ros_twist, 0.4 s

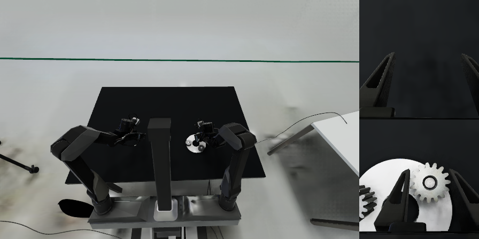R 357 -214 34, 61 21 -77, 32 -95 -1, 42. L 340 179 100, 60 -27 -76, -41 -91 -1, 72. Camera -128 -49 930, 56 -3 -82, -3 -100 2

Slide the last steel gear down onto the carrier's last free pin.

right_twist: {linear: {x: 0.002, y: 0.001, z: -0.022}, angular: {x: 0.00, y: 0.00, z: 0.00}}
right_gripper: {position: 0.029}
left_twist: {linear: {x: 0.000, y: 0.000, z: 0.000}, angular: {x: 0.00, y: 0.00, z: 0.00}}
left_gripper: {position: 0.072}
